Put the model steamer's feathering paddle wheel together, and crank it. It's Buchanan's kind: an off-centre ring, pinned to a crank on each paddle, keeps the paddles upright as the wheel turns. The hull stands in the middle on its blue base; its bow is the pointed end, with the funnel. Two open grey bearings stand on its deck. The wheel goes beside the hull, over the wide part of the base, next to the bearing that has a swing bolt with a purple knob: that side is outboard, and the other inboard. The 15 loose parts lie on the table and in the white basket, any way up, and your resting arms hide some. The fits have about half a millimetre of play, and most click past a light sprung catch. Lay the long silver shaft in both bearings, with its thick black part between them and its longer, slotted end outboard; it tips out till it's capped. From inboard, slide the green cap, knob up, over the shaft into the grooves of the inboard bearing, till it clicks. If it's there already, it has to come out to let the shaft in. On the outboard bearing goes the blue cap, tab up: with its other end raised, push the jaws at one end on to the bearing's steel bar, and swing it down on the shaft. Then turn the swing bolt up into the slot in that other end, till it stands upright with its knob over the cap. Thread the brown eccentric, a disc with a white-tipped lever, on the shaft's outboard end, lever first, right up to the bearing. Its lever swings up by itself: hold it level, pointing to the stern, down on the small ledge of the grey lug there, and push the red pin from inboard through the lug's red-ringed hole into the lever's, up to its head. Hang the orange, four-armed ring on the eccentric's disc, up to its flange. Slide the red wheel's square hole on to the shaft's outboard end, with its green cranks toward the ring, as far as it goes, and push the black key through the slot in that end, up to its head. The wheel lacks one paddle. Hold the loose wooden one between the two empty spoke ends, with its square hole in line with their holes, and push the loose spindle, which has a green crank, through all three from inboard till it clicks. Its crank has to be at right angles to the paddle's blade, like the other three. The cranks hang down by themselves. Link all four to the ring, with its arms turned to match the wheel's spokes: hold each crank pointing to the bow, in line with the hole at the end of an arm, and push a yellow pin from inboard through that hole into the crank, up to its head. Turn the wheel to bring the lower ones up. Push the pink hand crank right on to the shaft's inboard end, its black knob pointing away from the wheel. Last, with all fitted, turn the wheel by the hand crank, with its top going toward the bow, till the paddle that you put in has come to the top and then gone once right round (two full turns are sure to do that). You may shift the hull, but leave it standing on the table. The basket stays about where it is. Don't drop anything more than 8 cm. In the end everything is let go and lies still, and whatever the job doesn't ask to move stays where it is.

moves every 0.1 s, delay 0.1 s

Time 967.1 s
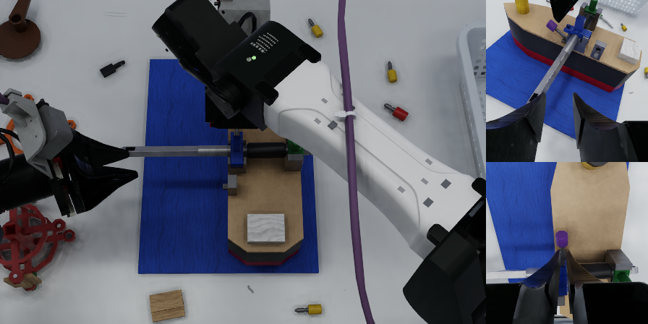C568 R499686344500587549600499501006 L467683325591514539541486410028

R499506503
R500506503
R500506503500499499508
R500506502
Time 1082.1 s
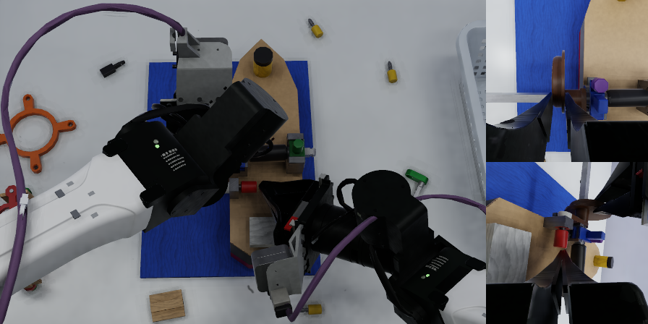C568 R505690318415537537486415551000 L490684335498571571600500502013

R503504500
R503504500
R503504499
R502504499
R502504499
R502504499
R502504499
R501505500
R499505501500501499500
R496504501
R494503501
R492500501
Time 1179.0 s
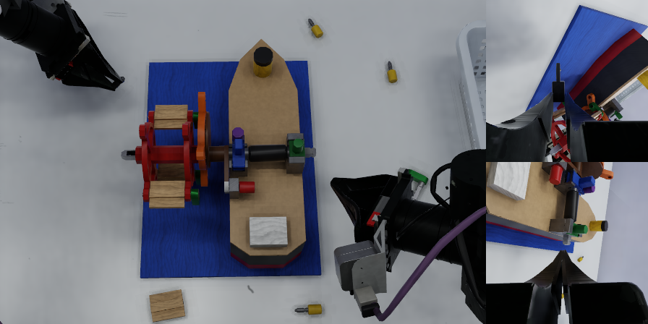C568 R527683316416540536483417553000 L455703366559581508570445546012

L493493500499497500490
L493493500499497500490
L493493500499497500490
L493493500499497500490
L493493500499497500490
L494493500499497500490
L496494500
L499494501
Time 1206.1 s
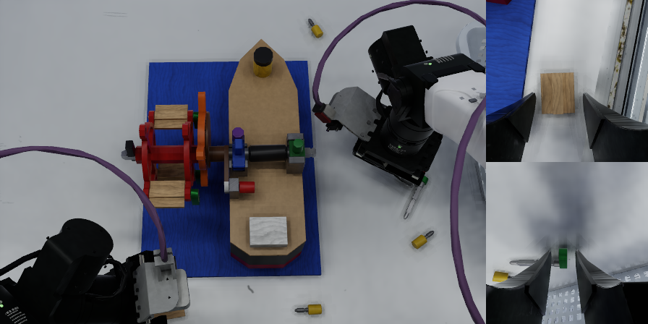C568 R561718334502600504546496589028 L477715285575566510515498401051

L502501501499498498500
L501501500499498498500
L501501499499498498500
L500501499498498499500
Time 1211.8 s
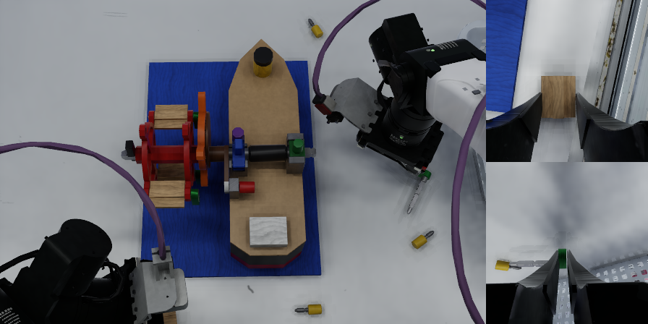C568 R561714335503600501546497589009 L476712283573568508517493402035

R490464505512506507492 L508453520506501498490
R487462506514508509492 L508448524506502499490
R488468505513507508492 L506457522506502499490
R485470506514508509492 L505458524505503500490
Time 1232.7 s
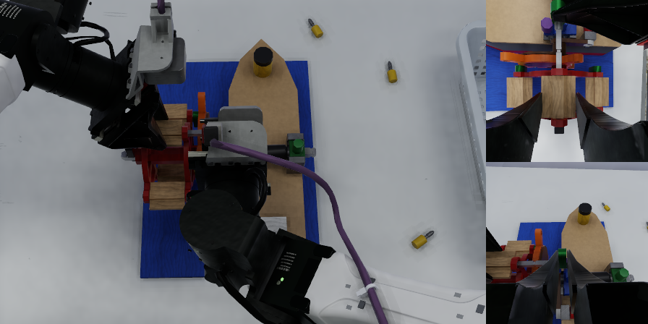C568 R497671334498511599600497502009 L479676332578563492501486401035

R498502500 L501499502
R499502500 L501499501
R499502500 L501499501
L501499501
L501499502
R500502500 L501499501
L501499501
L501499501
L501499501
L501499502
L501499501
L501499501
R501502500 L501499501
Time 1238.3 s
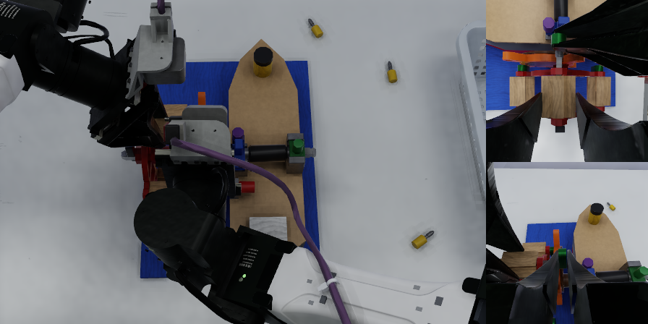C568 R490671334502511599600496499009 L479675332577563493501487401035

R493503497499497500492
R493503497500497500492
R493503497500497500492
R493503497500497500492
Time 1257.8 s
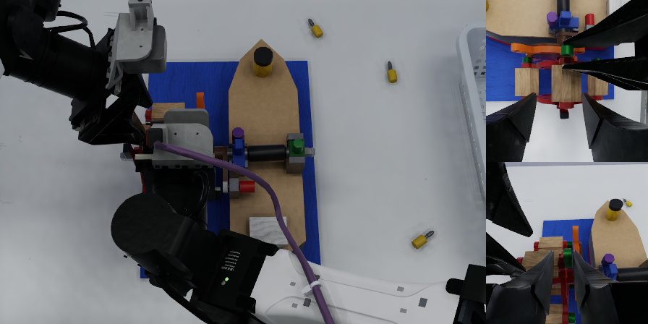C568 R483671333497513599600502503021 L475671333578563493501488401049

R499501496
R499501496
R501497489
R503494482500500498500
R505492476
R507489471
R508487470
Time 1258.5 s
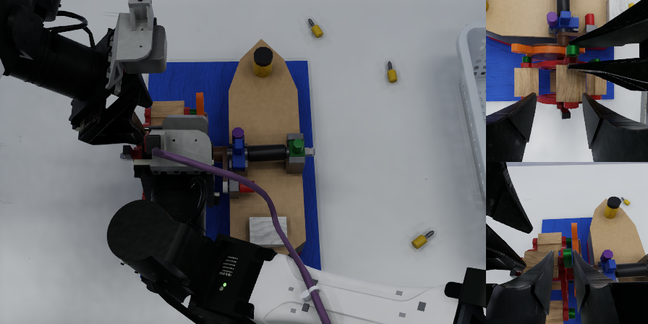C568 R483671331498512599600501501021 L475671333578563493501488401049

R509484470
R510483475500497500500
R510482480500495500500
R512481486498492499509
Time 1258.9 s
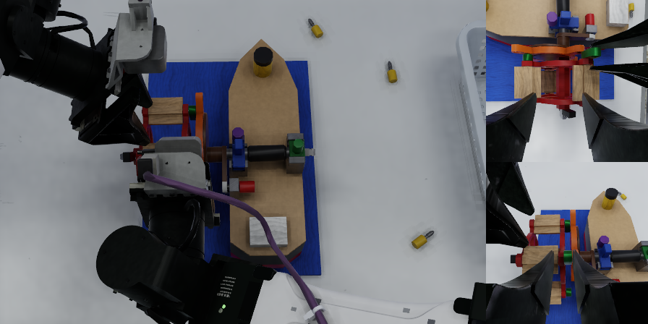C568 R483671325497514599600497503021 L475671333578563493501488401049

R514483492497490497509
R516486493495486494507
R522493494494483490500
R530503494494482484500
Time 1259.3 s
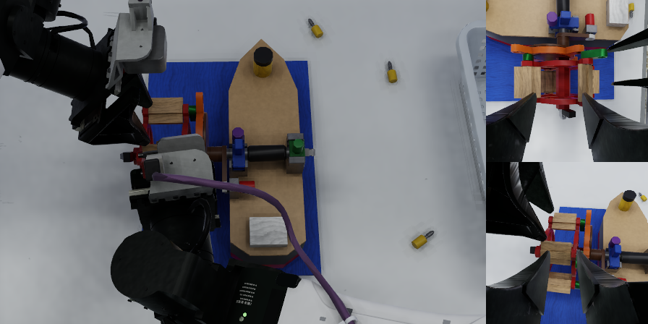C568 R479665321480517596598505520030 L475671333578563493501488401049

R536513494494482479500
R540519494494482477500
R541522491495481477500
R543525487496480478500
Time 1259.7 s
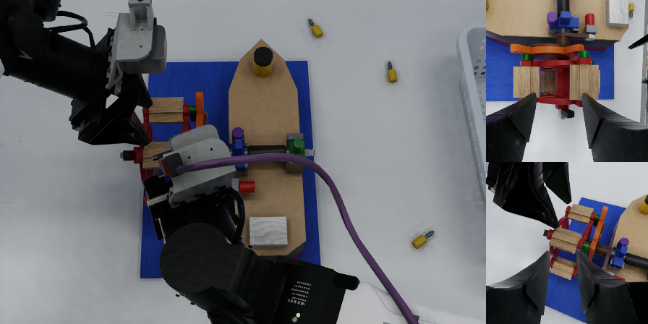C568 R480664316458525587590505542030 L475671333578563493501488401049

R544527484497479478500
R545530482497479478500
R545532480498479479500
R546536479499479478500
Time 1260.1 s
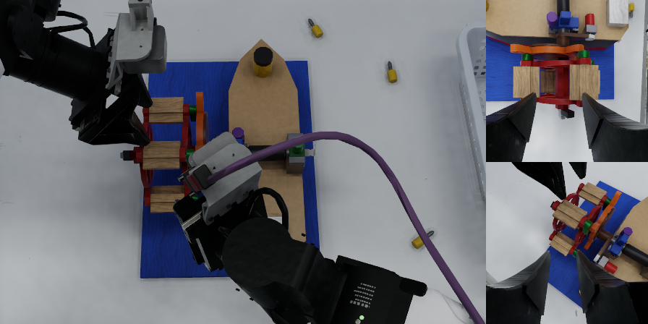C568 R486666308437534570575503566030 L475671333578563493501488401049

R547540478499478478500
R549544478500478478500
R550546478500478478500
R552550478501478477500
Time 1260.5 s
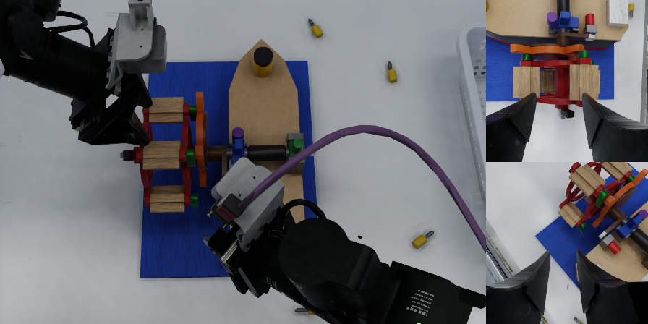C568 R493671300426542553559501581030 L475671333578563493501488401049

R551551479502478477500
R543544487503484480500
R543545488503485480500
R544546488503484480500
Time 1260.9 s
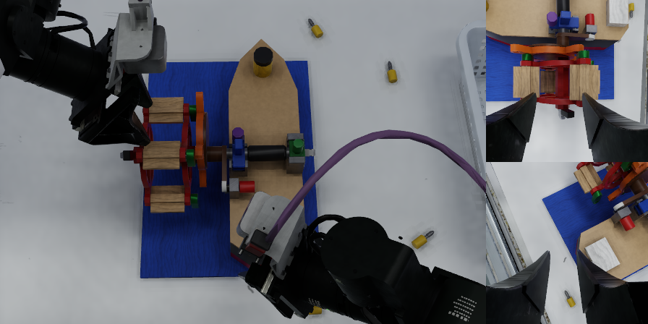C568 R501679292421550535540499592030 L475671333578563493501488401049

R550550488503483480500
R552551488502482479500
R551550488502482480500
R549548488501481481500
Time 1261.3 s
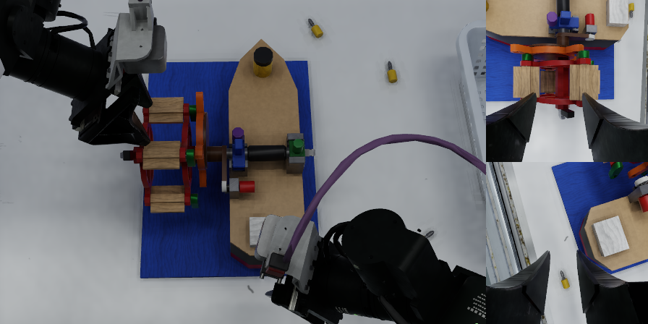C568 R509687288422559520523497597030 L475671333578563493501488401049

R547547488500482483500
R546544489500482484500
R542540489500484486500
R540539489499485487500
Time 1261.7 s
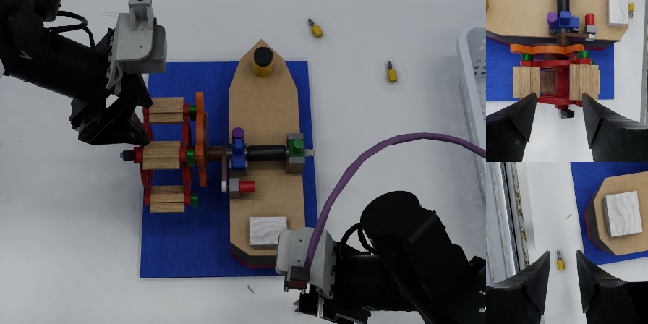C568 R516693287423563509510497599030 L475671333578563493501488401049

R537538489498487487500
R535537490497488488500
R531535490497490489500
R529532490497491490500
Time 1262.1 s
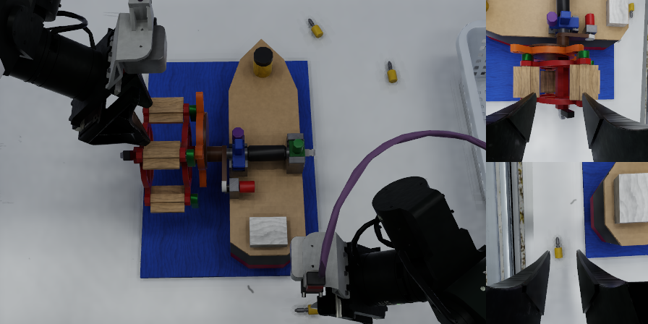C568 R521697287425566501499498600030 L475671333578563493501488401049

R524530489498493491500
R521530489499495492500
R519530489499497492500
R517531490499498491500
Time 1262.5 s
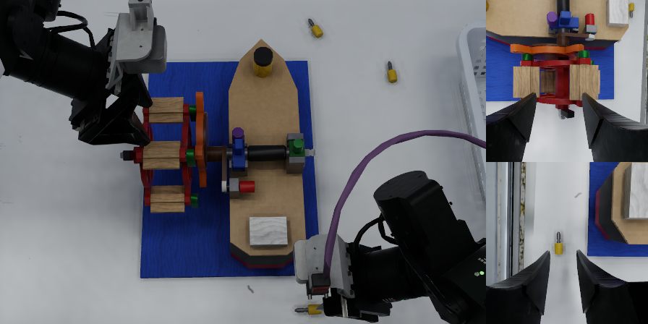C568 R523700286426567496494500600030 L475671333578563493501488401049

R515530493500498492500
R514528495500499492500
R516525494500499492500
R516522493501499492500
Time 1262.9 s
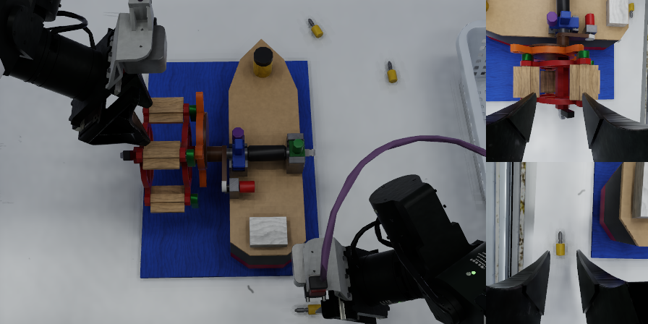C568 R523703286426567494493501600030 L475671333578563493501488401049

R517520493501499492500
R518520493500500492500
R519521493500500492500
R519521493500500492500
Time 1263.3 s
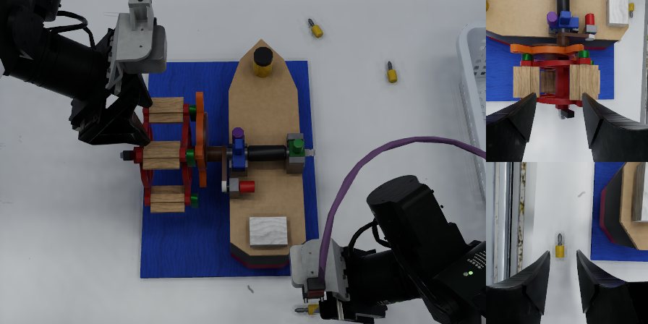C568 R522703286426567494492500600030 L475671333578563493501488401049

R519521493500500492500
R519520493500500492500
R519520493500500492500
R517517494500500492500
R515514497501500493500
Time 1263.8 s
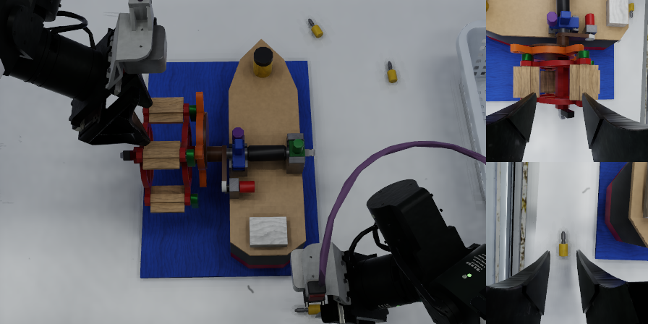C568 R523705285426567493492501600030 L475671333578563493501488401049

R515513497501500493500
R515513497501500493500
R515513497501500493500
R515513497501500493500
R515513497501500493500
R515513497501500493500
R515513497501500493500
R515513497501500493500
R515513497501500493500
R515513497501500493500
R514513497501500494500
R512510497501501495500
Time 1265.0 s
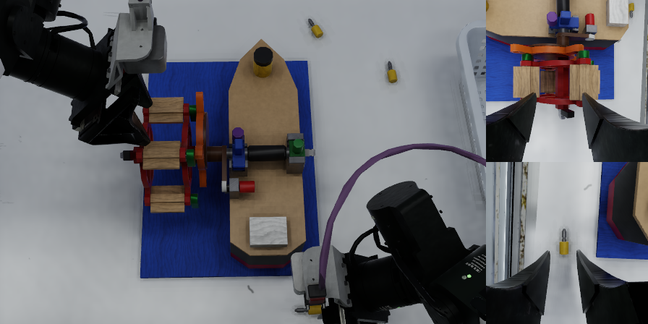C568 R524707284429570493491501600030 L475671333578563493501488401049

R508505499501501497500
R504501501
R503499502
R502499501
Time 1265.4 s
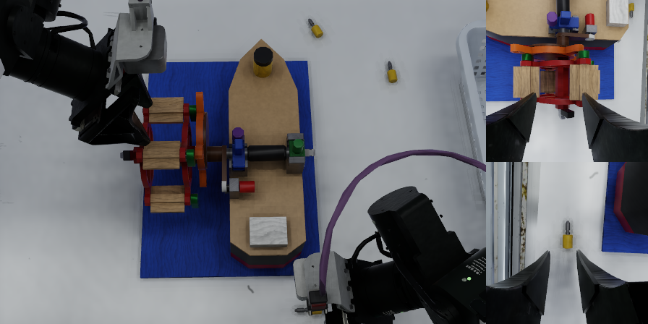C568 R526709283430571493491501600030 L475671333578563493501488401049

R498505499500499500500 L505499495502500501483
R493510496499498501500 L510498491504500502483
R492514498 L515496487506500502488
R491515500 L516490487509500502500
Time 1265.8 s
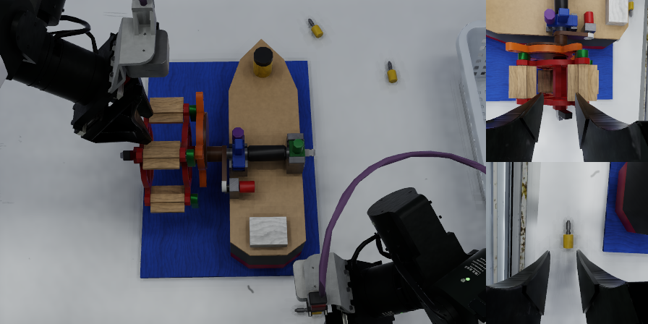C568 R526711282431572491490502599030 L476674330576564492501486401033

R492510503 L513485492510499500500
R491507505 L510487496510499500500
R492507505501501503500 L507491499508498500500
R493508503 L507493499507498501500
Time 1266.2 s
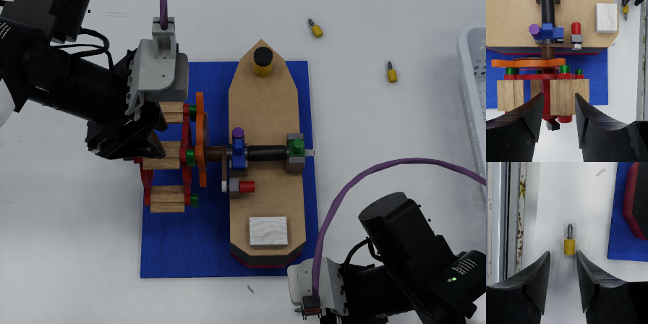C568 R525714283431571491489502599030 L480671327576565495500492400033

R494506502 L506493500506498500500
R494502502 L504495502506499500500
R494500502 L501498503505499499500
R496500500 L501500503505499500500
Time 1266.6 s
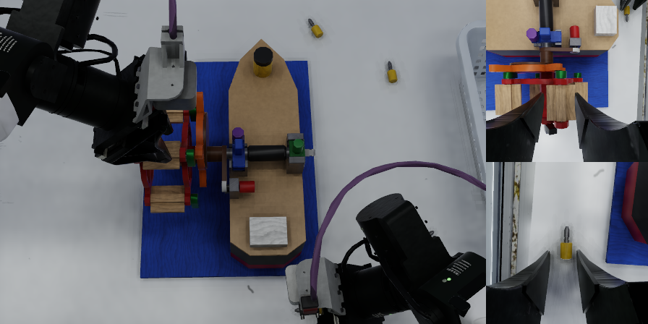C568 R524716284430571492489501599030 L482671326576565496500494400033

R496500499 L501501503504499500500
R497500499 L501499504505499499500
R497500499 L501496504505499499500
R497501499 L501495503505499499500
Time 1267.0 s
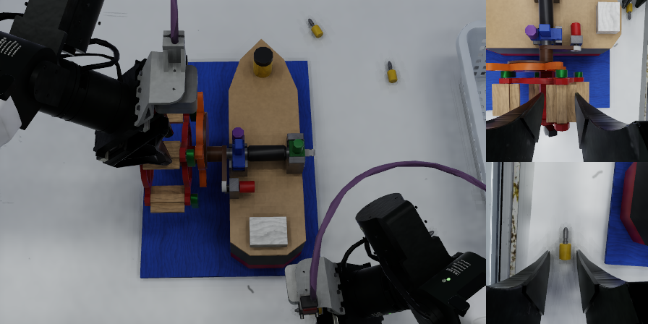C568 R524716284430571492489500599030 L481674326575566496501494400033

R497500499 L501492503505499499500
R497500499 L501492503505499499500
R497501499 L501492502505499499500
R497501499 L501493502504500499500
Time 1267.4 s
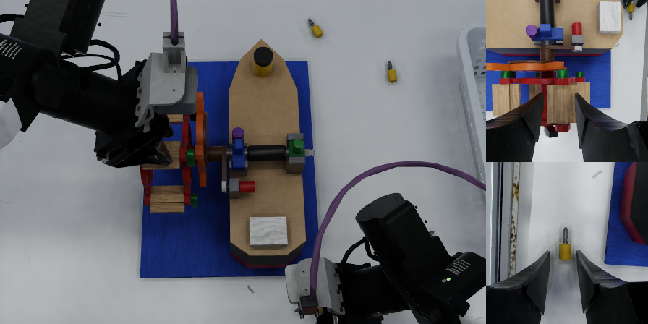C568 R524716284430571492489500599030 L481674326575566497501495400033

R497501499 L501493502504500499500
R497501499 L501493502504500499500
R497501499 L501493502504500499500
R497500499 L501493502504500499500
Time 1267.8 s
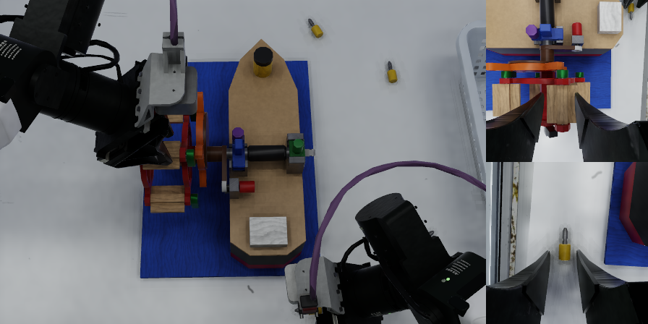C568 R524716284430571492489500599030 L481674326575566497501495400033

R498500499 L501493502504500499500
L501493502504500499500
L501493502504500499500
L501494502503500500500
